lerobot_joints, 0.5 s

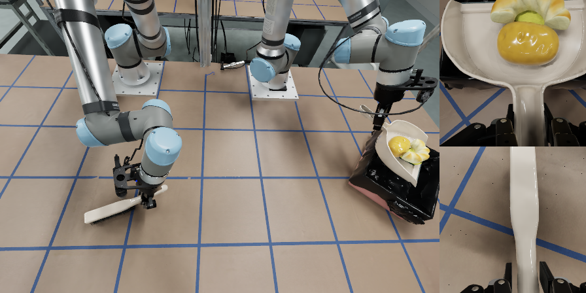R joints 104 -56 92 -131 -115 82, 648 -196 67, 15 -39 -91, -93 -36 0, 32. L joints -43 -82 -133 -25 91 -1, 418 641 200, 29 35 -89, 77 -64 0, 30. Camera 814 24 705, -50 6 -86, 2 100 6
{"right_j1.pos": 103.6, "right_j2.pos": -56.0, "right_j3.pos": 92.2, "right_j4.pos": -130.8, "right_j5.pos": -115.1, "right_j6.pos": 82.0, "right_grip.pos": 37, "left_j1.pos": -42.6, "left_j2.pos": -82.1, "left_j3.pos": -132.9, "left_j4.pos": -24.6, "left_j5.pos": 90.6, "left_j6.pos": -1.0, "left_grip.pos": 34}

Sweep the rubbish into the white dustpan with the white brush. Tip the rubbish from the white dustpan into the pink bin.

{"right_j1.pos": 104.9, "right_j2.pos": -59.1, "right_j3.pos": 90.0, "right_j4.pos": -124.8, "right_j5.pos": -115.2, "right_j6.pos": 83.5, "right_grip.pos": 90, "left_j1.pos": -42.2, "left_j2.pos": -93.9, "left_j3.pos": -107.5, "left_j4.pos": -61.5, "left_j5.pos": 90.1, "left_j6.pos": -0.5, "left_grip.pos": 0}
